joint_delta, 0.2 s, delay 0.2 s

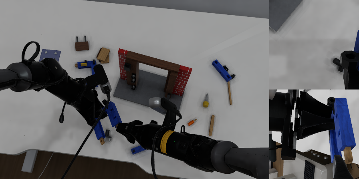R joints 50 101 -30 -28 -35 87, 201 29 159, 28 77 -57, 4 -61 -79, 31. L joints -19 106 -46 -48 37 79, 254 110 112, -4 -48 -88, -84 -46 29, 14. Camera 5 -17 886, 39 5 -92, 13 -99 0

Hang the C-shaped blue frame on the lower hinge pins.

R501507490504492494499 L500500500500500500487
